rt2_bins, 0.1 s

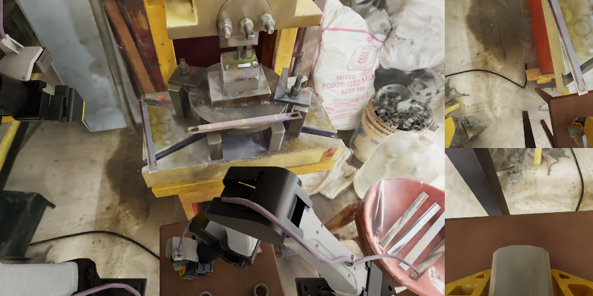R 98 110 583, -14 73 -67, 99 13 -6, 36. L 278 317 999, 44 -2 -90, -2 -100 2, 94. Camera -59 -19 1347, 58 2 -81, 0 -100 -2

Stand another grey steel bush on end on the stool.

0 131 126 127 113 125 130 255 128 128 128 128 128 128 0
